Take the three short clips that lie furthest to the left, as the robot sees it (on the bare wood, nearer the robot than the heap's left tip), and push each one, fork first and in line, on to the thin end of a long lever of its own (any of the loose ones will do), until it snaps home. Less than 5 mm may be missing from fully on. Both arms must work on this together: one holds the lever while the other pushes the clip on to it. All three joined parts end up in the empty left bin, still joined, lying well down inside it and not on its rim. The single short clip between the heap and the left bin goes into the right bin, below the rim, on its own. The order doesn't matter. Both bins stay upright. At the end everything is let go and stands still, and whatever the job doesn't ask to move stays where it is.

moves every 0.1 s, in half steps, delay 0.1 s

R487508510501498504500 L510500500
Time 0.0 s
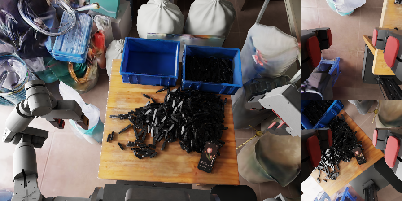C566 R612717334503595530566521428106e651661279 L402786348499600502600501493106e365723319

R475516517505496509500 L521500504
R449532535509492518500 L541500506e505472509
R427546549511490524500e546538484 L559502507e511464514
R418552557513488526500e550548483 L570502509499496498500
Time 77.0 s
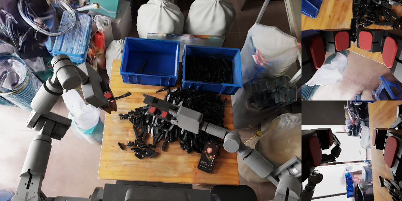C566 R502782375412517544515599492106e646763275 L453773380524596513521508403002e391713329

R550490512e528482493 L548468594543574512500
R525496506 L552470596544574514500e535494506
R506498501 L551472595544572517500e536502504
L552478596544572521500
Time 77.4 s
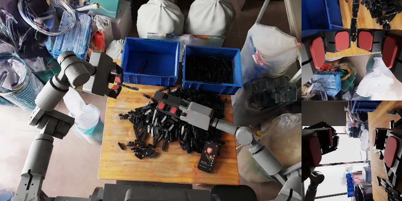C566 R512780378412517544515599492106e651759275 L463766400528592529466538414002e395709330

L555486597546570523500
L555492597547568527500
L554496598546566530500e534516501
L555502597547564534500e540524502
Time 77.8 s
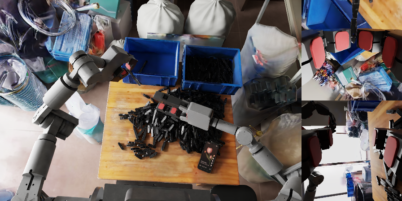C566 R512780378412517544515599492106e651759274 L474764421531584544422549460002e400709331

L556510591548562536500
L559522588548560539500
L561532587548558541500
L557538582545552541500
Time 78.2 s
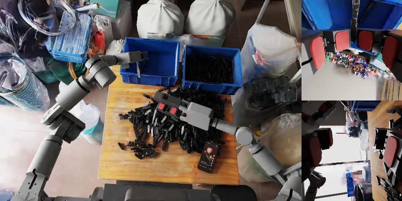C566 R512780378412517544515599492106e651759274 L486767441532574559405528516002e407714331

L553542575541546539500e548536493
L539568556525530526500e545544490
L530590542515516513500
L522592528507506505500
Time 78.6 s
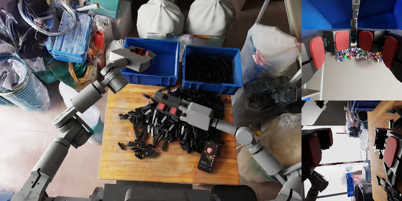C566 R512780378412517544515599492106e651759274 L497779455534566567411499546002e416720329

L515592519
L505578513
L505558509
L505536506
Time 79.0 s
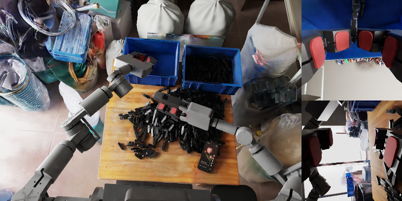C566 R512780378412517544515599492106e651759274 L498798459533566567412497547002e422725327

Re495508497 L502522503
Re495508497 L503508500
hold
hold
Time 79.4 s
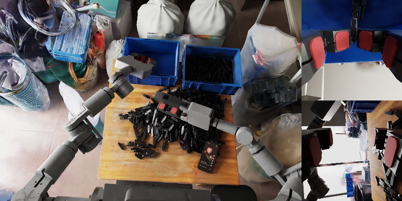C566 R512781379412517544515598492106e651760274 L499801460533566567412496547002e425725327

hold
hold
L500500500500500500540
L500500500500500500540
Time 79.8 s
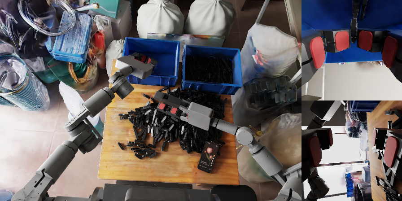C566 R512781379412517544515598492106e651760274 L499801460534566567412496548016e425725327

L499500498500500500528
L499498498500500500512
L498486494500500500505
L495476491500500500509
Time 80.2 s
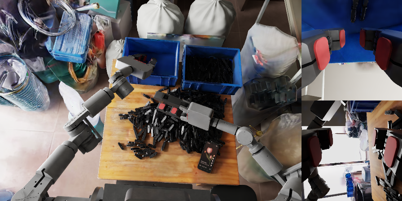C566 R512781379412517544515598492106e651760274 L500800459534566567412497548054e424725327

L492456486
L488436481
L486414475500500500510
L485398474
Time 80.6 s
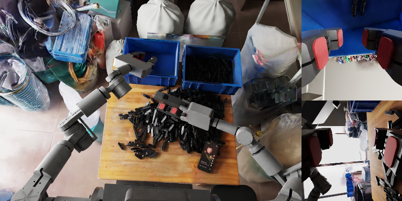C566 R512781379412517544515598492106e651760274 L498790456534566567412497548059e417725328

L472408458494496499540
L460420442487492500540
L442442423479488499521
L432460406475484497521
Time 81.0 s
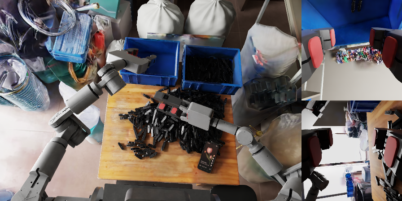C566 R512781379412517544515598492106e651760274 L492771445532570564410500544099e411719330

L430472400473484498505e478488502
L428482401472482499500e490490500
L436500398473482498500
L440518394473482498500
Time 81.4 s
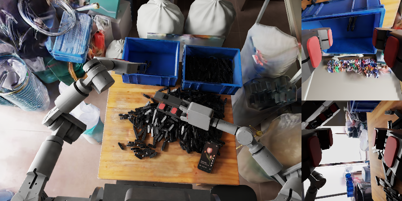C566 R512781379412517544515598492106e651760274 L477766425525582552406510531106e406716331

L445530393473480501500
L442538393474480503500
L462544396474480503500e515534496
L483548397474480503500e533536494
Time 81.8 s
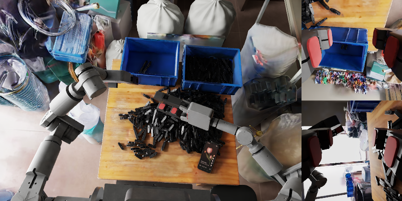C566 R512781379412517544515598492106e651760274 L466772402519591538402514514106e404718330

L504552398475480504500
L521556400478480504500
L525558402479480506500
L528558402478480507500
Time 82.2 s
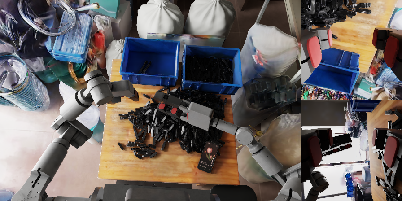C566 R512781379412517544515598492106e651760274 L467784381512597523401513496106e413724329

L529560401478480507500e532514493
L528558402478478507500e523512494
L527558405479480506500
L523558413482482506500
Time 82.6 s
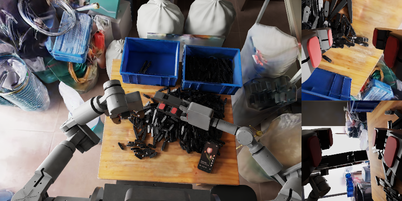C566 R512781379412517544515598492106e651760274 L474796360504600508402506479106e420728327

L516560439488488507500e506518495
L509558465494492505500e487514500
L503542485
L498528497
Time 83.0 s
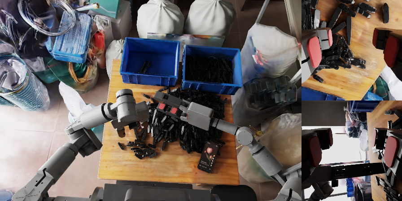C566 R512781379412517544515598492106e651760274 L478808348500600500404500471106e424732325

L497514500
L498504501
hold
hold
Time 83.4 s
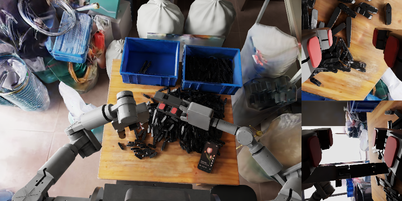C566 R512781379412517544515598492106e651760274 L478811348500600500404500470106e423734325

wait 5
L487498493498500504500
L475496484496500508500
L457496475494500515500
L444496468493500521500
L460506478494500515500
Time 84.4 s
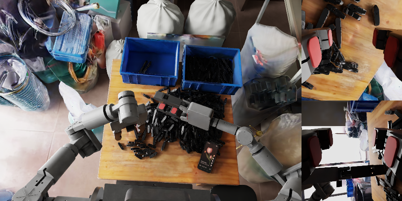C566 R512781379412517544515598492106e651760274 L470811344491600496405491471106e424733325

L477514490496500508500e492496503
L489512496e488498504
L496510498
L498506501
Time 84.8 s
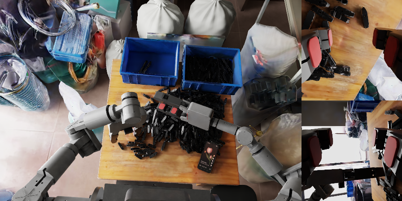C566 R512781379412517544515598492106e651760274 L466813341486599494405485472106e424732325

hold
hold
hold
hold
L500500500
L502502499
L500504500
hold
hold
hold
hold
hold
hold
L500498500
L500496500
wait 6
L488500501
L478500504
L484500502
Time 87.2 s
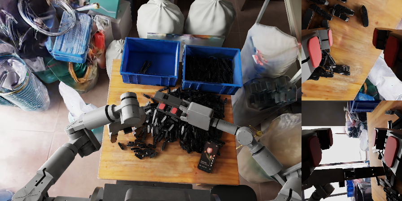C566 R512781379412517544515598492106e651760274 L464813342486599494405485472106e423732325

L486500501
L482502504
L482504504
L484502502
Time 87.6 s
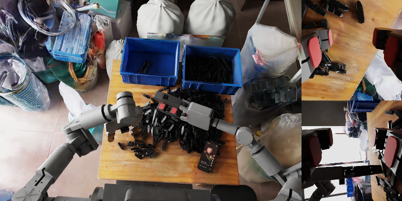C566 R512781379412517544515598492106e651760274 L461813343486599494405485471106e420733326

L484500502
L486500501
L488500501
L488500501
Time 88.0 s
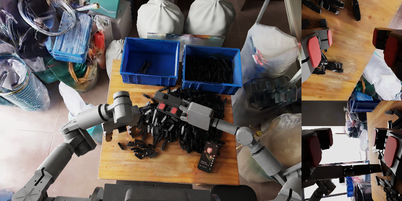C566 R512781379412517544515598492106e651760274 L458813344486599494405485471106e417734326

L488500501
L491500502
L491500502
L491500502
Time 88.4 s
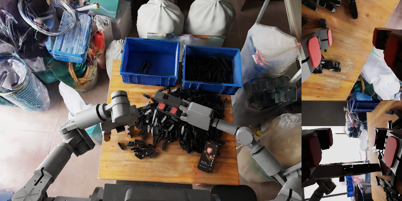C566 R512781379412517544515598492106e651760274 L456813344486599494405485471106e415734326

L493500501
L496500501
L496500501
L496500501
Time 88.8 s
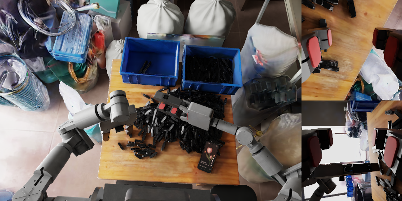C566 R512781379412517544515598492106e651760274 L455813344486599494405485471106e414735326

L496500501
L494500499
L494500499
L496500501
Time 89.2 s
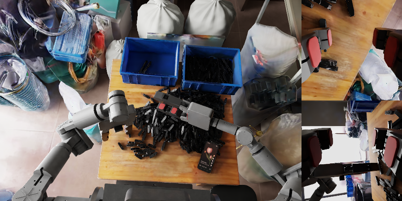C566 R512781379412517544515598492106e651760274 L454813344486599494405485471106e413735326

L496500501
L496500501
L496500501
L496502501
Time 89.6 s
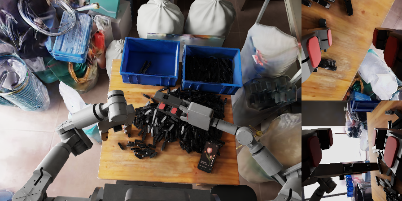C566 R512781379412517544515598492106e651760274 L453813345486599494406485471106e413735326

L494500499
hold
hold
hold
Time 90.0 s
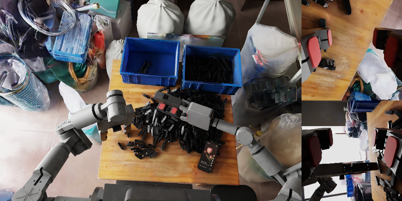C566 R512781379412517544515598492106e651760274 L452813345486599494405485471106e412735326

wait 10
L504494502
L508486507500500497500
L526482520504500492500
L542484531506502488500
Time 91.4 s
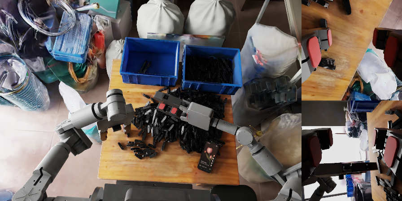C566 R512781379412517544515598492106e651760274 L452812345487599494405486471106e412734327

L552492538506502485500
L556500540506500482500
L541504529505500486500
L522506518502500493500
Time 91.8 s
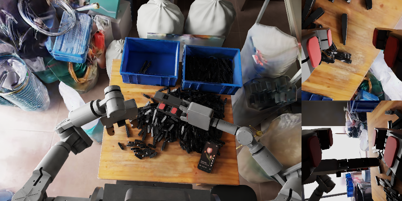C566 R512781379412517544515598492106e651760274 L463810353498600499404498472106e412733327

L509504508
L504500502
hold
hold
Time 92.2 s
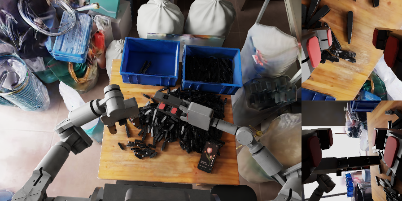C566 R512781379412517544515598492106e651760274 L465811354500600499404500471106e412733327

L503500500500504500494
L504500499500508500494
L502500499500508500488
L502500499500506500488
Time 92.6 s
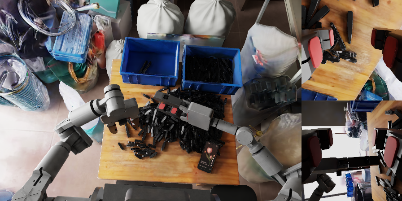C566 R512781379412517544515598492106e651760274 L465811354500600499403500474096e412733327

L502506499500502500488
L502510499500502500488e508516494
L501510502500502500492e508518494
L500512500500500500488
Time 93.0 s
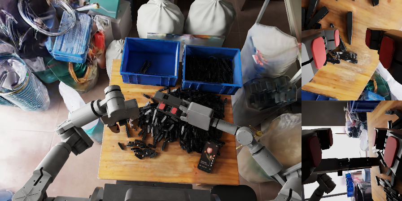C566 R512781379412517544515598492106e651760274 L465812354500600499403500476061e412734326

L500512500
L500512500500500500488
L500514500500500500488
L500518500500502500517
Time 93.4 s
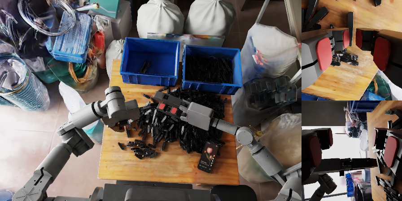C566 R512781379412517544515598492106e651760274 L466815354500600499403500476036e413736326

L500516500500502500494
L503514500
L500512500500500500507
L500508500
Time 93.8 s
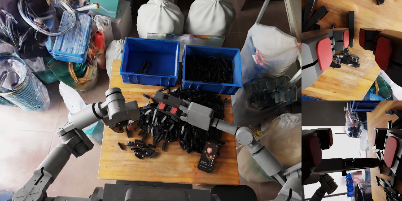C566 R512781379412517544515598492106e651760274 L467817354501600500403501477037e412738325

L497508500
L495504497
L496504498
L500502500
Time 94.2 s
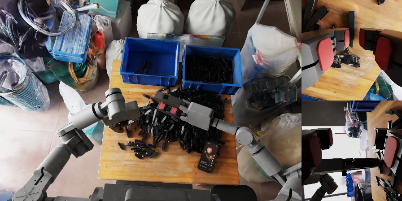C566 R512781379412517544515598492106e651760274 L467817354501600500403501477038e412738325

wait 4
L496496498
L496488498
L498480497
L502474499
L500478500501500502540
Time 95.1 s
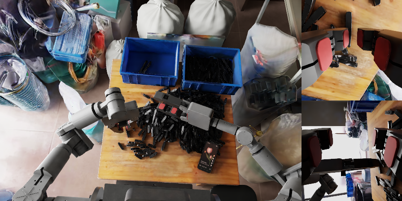C566 R512781379412517544515598492106e651760274 L465815353500600499403500476032e412737325

L500482500501500502540
L500490500500502500540
L503496500500502500539
L500500500500500500512
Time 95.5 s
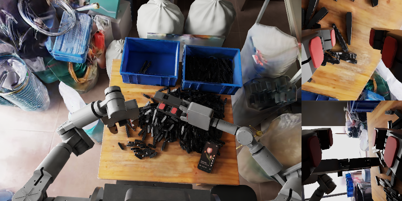C566 R512781379412517544515598492106e651760274 L465812354499600500403499476101e413735326

hold
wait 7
L487496490499500506500
L475494481497500510500
L457492470494500518500
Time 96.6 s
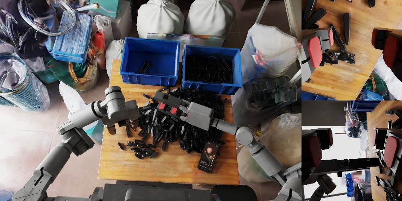C566 R512781379412517544515598492106e651760274 L463812352497600499403497476106e414735326

L444492460492500522500
L457502470495500514500
L478514484498500507500e488502501
L491514495e488498501
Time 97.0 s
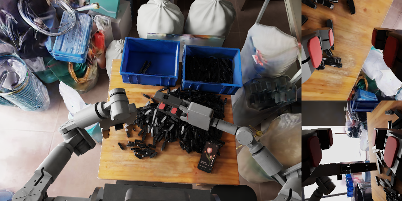C566 R512781379412517544515598492106e651760274 L455811346486599495404485477106e416734326

L496510498
L498506501
hold
hold
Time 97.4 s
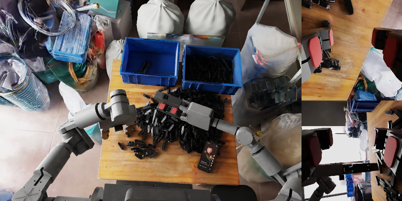C566 R512781379412517544515598492106e651760274 L454813345485599495404484477106e415734326

hold
hold
hold
L500502500
L500504500
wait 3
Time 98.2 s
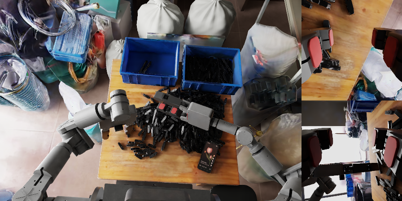C566 R512781379412517544515598492106e651760274 L454813346485599495404484477106e414734326

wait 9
L490500497
L483500495
L483500495
L483500495
L483500495
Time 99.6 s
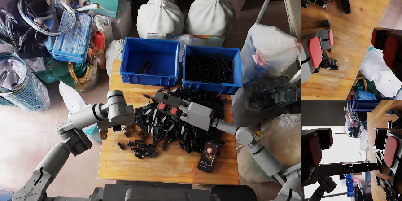C566 R512781379412517544515598492106e651760274 L452813345486599495404485477106e412735326

L483500495
L486500495
L488500497
L488500497
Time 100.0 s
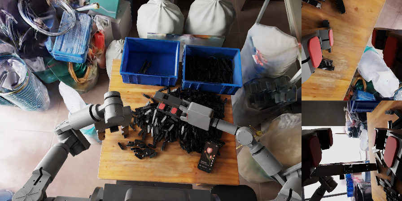C566 R512781379412517544515598492106e651760274 L449813344486599495404485477106e409736326

L489500496
L490500497
L493500498
L493500498
